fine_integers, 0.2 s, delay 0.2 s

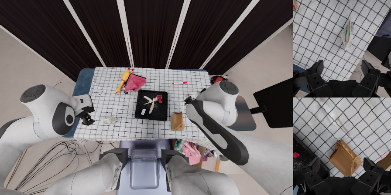R 383 -322 207, 2 0 -100, -71 -70 -2, 85. L 309 331 263, 0 0 -100, -89 -46 0, 75. Camera 194 -15 852, 38 1 -92, 3 -100 0
38270,-32216,20698,-28843,12141,-271,8488,30908,33130,26337,26809,-16318,65,7484

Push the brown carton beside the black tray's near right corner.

38334,-32772,20374,-28960,12183,157,8500,30891,33124,26341,26806,-16321,64,7513
